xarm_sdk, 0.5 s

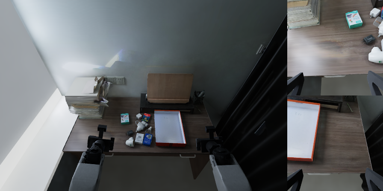R 595 -297 234, 79 -10 -61, -1 -99 15, 89. L 592 296 238, 78 9 -62, -2 -99 -17, 89. Base. Head 0 42. Camera 156 59 974, 74 1 -67, 1 -100 0
right.set_servo_cartesian([594.9, -296.5, 233.9, 166.6, -51.2, 9.7])
right.set_gripper_position(844)
left.set_servo_cartesian([592.2, 296.4, 238.5, -164.7, -50.2, -13.2])
left.set_gripper_position(843)
base.move(0.0, 0.0, 0.0)
head.move(0.0, 42.1)

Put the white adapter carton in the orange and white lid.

right.set_servo_cartesian([594.9, -296.4, 233.9, 166.6, -51.2, 9.7])
left.set_gripper_position(841)
base.move(23.2, -7.5, 0.0)
